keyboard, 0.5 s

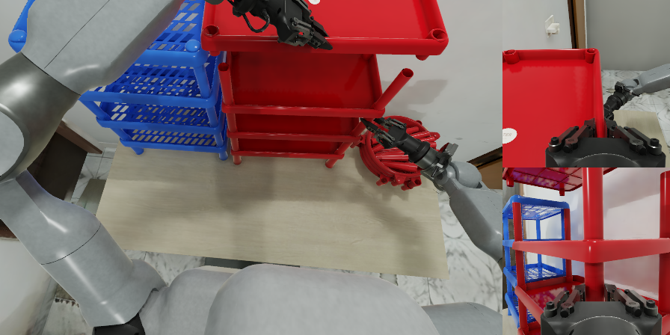R 357 674 407, -77 0 64, 64 0 77, 28. L 147 366 384, 84 54 -2, -3 0 -100, 16. Camera 1079, 0 94 34, 100 0 0

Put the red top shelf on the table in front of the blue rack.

R> x28 L> a82 r4 s99 x16
